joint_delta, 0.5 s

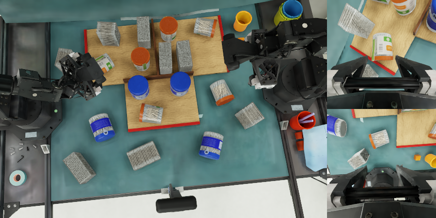R joints -1 -31 31 0 86 0, 5 -258 229, 1 7 -100, 100 -2 0, 66. L joints -3 -22 62 56 45 -62, 110 232 97, 57 -31 -76, -80 -42 -43, 66. Camera -236 12 930, 21 -1 -98, -10 -99 -1

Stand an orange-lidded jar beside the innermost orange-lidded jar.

R500500500500500500501 L585664498722408309500
